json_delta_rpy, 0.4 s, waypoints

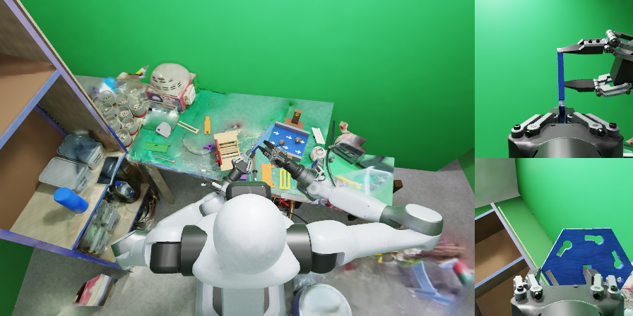R 415 -85 360, 52 78 34, 78 -29 -55, 67. L 436 -66 303, 76 -60 25, -52 -79 -33, 8. Camera -128 30 1247, 48 -2 -88, -2 -100 1

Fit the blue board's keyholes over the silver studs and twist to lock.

{"right": {"position": {"x": -0.2, "y": 0.2, "z": -0.1}, "rotation": {"roll": 0.0, "pitch": 0.0, "yaw": 0.1}, "grip": 0.89}, "left": {"rotation": {"roll": 0.0, "pitch": 0.0, "yaw": 0.1}, "grip": 0.00}}
